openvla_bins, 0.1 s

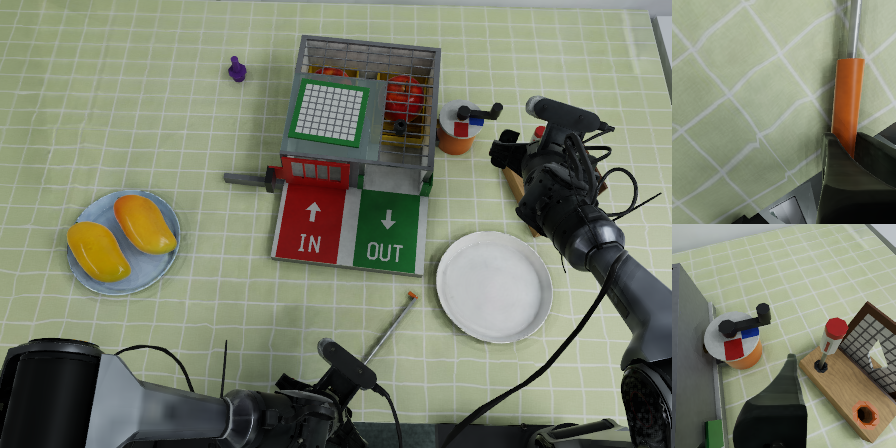R 302 -108 799, 27 -37 89, 93 34 -14, 81. L -11 271 789, 11 25 96, 77 58 -24, 16. Camera 850, 0 -38 -92

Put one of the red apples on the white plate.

124 136 126 124 124 121 255 128 125 120 127 128 127 0
